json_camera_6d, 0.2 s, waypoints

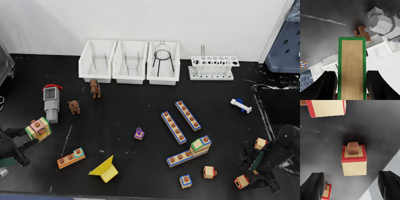R 320 247 714, -27 68 69, 35 73 -59, 55. L -404 124 734, 44 -26 86, -72 -67 16, 31. Camera 766, 0 -65 -76
{"right": {"position": [0.320, 0.247, 0.714], "rotation": [0.898, -0.080, 0.433, 0.347, 0.732, -0.586], "gripper": 0.055}, "left": {"position": [-0.404, 0.124, 0.734], "rotation": [-0.540, 0.692, 0.479, -0.720, -0.675, 0.162], "gripper": 0.031}}

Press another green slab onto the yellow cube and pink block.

{"right": {"position": [0.320, 0.247, 0.715], "rotation": [0.898, -0.079, 0.433, 0.347, 0.732, -0.586], "gripper": 0.056}, "left": {"position": [-0.400, 0.146, 0.747], "rotation": [-0.351, 0.815, 0.461, -0.803, -0.515, 0.299], "gripper": 0.000}}
